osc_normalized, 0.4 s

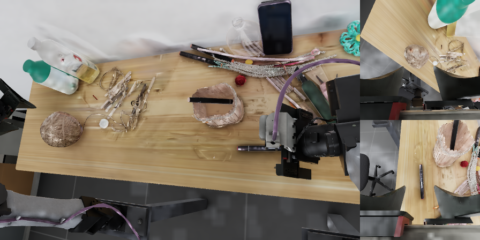R 212 -150 76, -1 87 -50, 100 0 -3, 86. L 274 565 199, 28 26 -93, 71 -70 2, 87. Camera 136 -211 703, 20 43 -88, 8 -90 -42

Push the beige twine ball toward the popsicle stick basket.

[0.006, -0.001, 0.001, 0.004, 0.000, 0.007, -1.00, 0.003, 0.237, -0.185, -0.090, 0.076, 0.285, -1.00]
